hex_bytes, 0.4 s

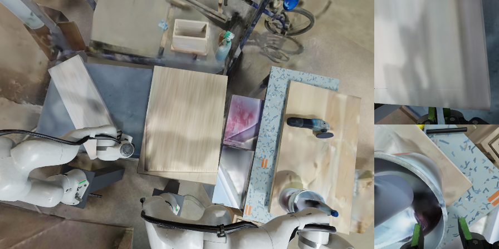R 601 1060 -364, 9 100 3, -80 9 -60, 46. L -462 1265 15, -47 88 3, 80 41 44, 10. Camera 1287, 0 99 14, 100 0 0

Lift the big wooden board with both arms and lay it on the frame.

7FE8088028008008007BF807803801800800800E05
